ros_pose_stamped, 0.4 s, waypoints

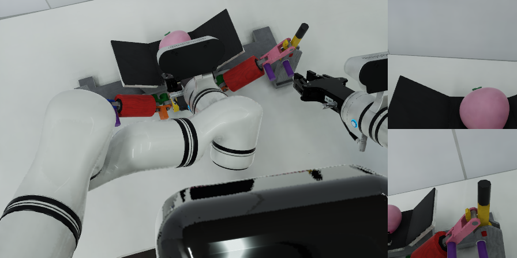R 364 -224 141, 77 21 -60, 7 -96 -25, 21. L 449 -17 113, 72 6 -69, 8 -100 0, 43. Camera 16 71 922, 36 -9 -93, -24 -97 0
right_pose: {position: {x: 0.3643, y: -0.2236, z: 0.1405}, orientation: {x: -0.895, y: 0.023, z: -0.425, w: 0.131}}
right_gripper: {position: 0.0207}
left_pose: {position: {x: 0.4488, y: -0.0169, z: 0.1127}, orientation: {x: -0.920, y: -0.034, z: -0.391, w: 0.015}}
left_gripper: {position: 0.0432}

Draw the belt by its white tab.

right_pose: {position: {x: 0.3643, y: -0.2238, z: 0.1404}, orientation: {x: -0.896, y: 0.023, z: -0.425, w: 0.131}}
right_gripper: {position: 0.0213}
left_pose: {position: {x: 0.4552, y: -0.0184, z: 0.1054}, orientation: {x: -0.920, y: -0.032, z: -0.390, w: 0.013}}
left_gripper: {position: 0.0438}
